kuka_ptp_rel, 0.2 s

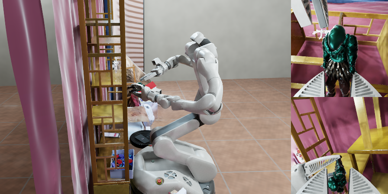R joints -129 -20 44 -165 63 -40 18, 363 -137 633, 78 57 -25, 50 -81 -29, 43. L joints 70 63 47 -134 46 8 12, 446 -68 583, 63 -77 4, -3 -8 -100, 52. Camera 539 1724 1172, -10 -93 -34, -99 10 0

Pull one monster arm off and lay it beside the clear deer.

R: GRIP(42.6)
L: PTP_REL {A1 0.02, A2 0.01, A3 0.00, A4 0.05, A5 0.01, A6 -0.04, A7 0.06}
L: GRIP(10.3)
